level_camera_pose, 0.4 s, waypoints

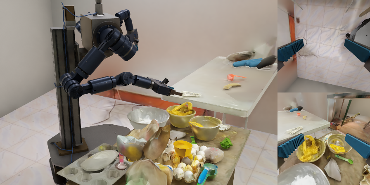R 205 611 1695, 86 36 35, 37 0 -93, 92. L -30 574 2524, 21 97 10, -35 17 -92, 92. Base. Head -44 53. Camera 863, 0 34 94, 100 0 0
R551653674586536535537500407092 L492643881521597510465517408092 B500500500 E500500

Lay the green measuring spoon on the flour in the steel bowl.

R553655671586541530530507405090 B500500499
